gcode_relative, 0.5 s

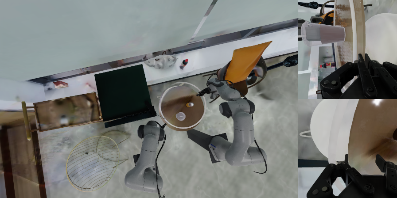R 508 -416 508, -7 56 -82, -39 75 54, 64. L 243 56 474, 44 -85 -27, -15 23 -96, 9. Camera 441 215 2034, 9 -2 -100, -23 -97 0

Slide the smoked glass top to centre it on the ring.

T1 G91 G1 X0.4 Y-0.1 Z-0.2 A0.0 B0.0 C0.0 S64.1
T2 G91 G1 X0.0 Y0.0 Z0.0 A0.0 B0.0 C0.0 S0.4
